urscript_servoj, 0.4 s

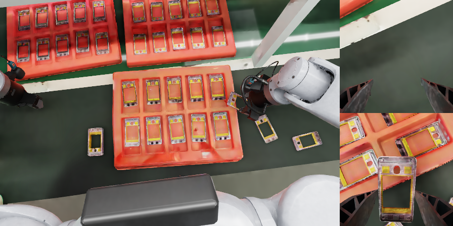R joints -16 0 -15 -118 38 38 32, 285 -281 101, 13 24 -96, 88 -48 0, 48. L joints 143 46 -90 -91 -110 32 -15, 361 397 108, 0 0 -100, -38 -93 0, 65. Camera 88 -18 831, 26 -3 -97, -12 -99 0
servoj([-0.2830, -0.0060, -0.2705, -2.0662, 0.6687, 0.6693, 0.5654]) # right
rq_move(106) # right
servoj([2.5033, 0.8112, -1.5634, -1.5956, -1.9198, 0.5670, -0.2553]) # left
rq_move(53) # left

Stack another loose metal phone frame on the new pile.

servoj([-0.2436, -0.3599, -0.2864, -2.1111, 0.3515, 0.6142, 0.7759]) # right
rq_move(123) # right
rq_move(51) # left
